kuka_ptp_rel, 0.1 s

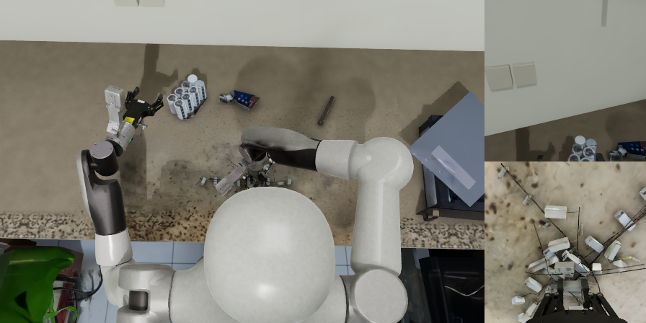R joints 93 10 -118 -81 21 25 62, 389 -8 39, -3 -3 -100, 76 65 -4, 23. L joints -13 28 -14 -107 -19 47 -28, 565 325 273, 92 -27 -27, -29 -96 -1, 69. Camera -10 37 1220, 36 0 -93, 2 -100 1

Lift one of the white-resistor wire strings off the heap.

R: PTP_REL {A1 0.65, A2 0.21, A3 0.17, A4 -0.49, A5 0.24, A6 0.11, A7 0.36}
R: GRIP(0.0)
